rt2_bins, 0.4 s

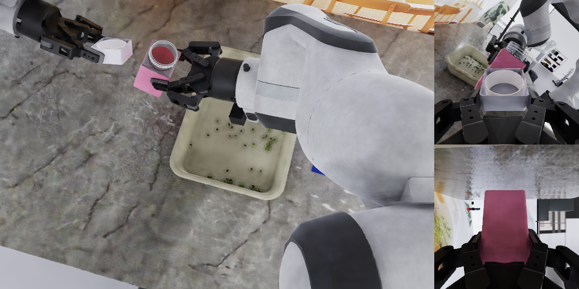R 557 237 143, 0 97 -24, -100 1 1, 56. L 552 358 151, -7 -98 -18, -81 -5 59, 56. Camera 173 3 871, 35 12 -93, 33 -95 0

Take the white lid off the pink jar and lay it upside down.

0 127 126 101 84 128 128 208 127 125 93 144 77 115 206
